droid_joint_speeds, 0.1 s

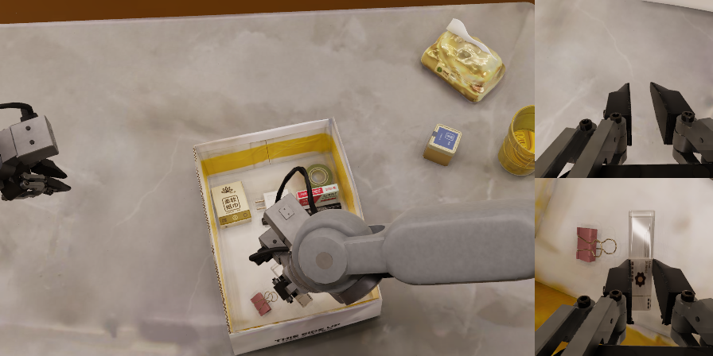R joints 7 66 -79 99 123 -33 53, 370 12 50, 13 11 -98, 58 -81 -1, 19. L joints -54 -27 112 -88 -53 12 47, 489 331 214, 15 -39 -91, -94 -33 -1, 20. Camera 106 65 1064, 40 -2 -92, -5 -100 0

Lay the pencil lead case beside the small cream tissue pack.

[0.23, 0.11, -0.20, -0.22, -0.57, -0.45, -0.77, 0.94, 0.00, 0.00, 0.00, 0.00, 0.00, 0.00, 0.00, 0.80]
